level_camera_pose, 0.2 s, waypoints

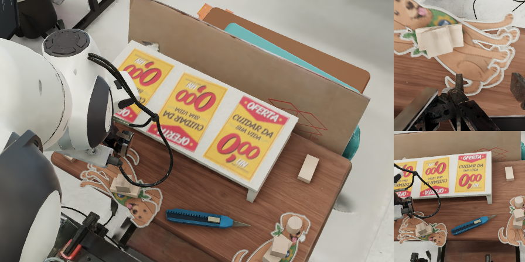R -190 881 476, 0 100 0, -94 0 35, 55. Camera 962, 0 86 51, 100 0 0
R452720369500600500406500535055

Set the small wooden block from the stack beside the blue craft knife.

R456718361500600500404500529055
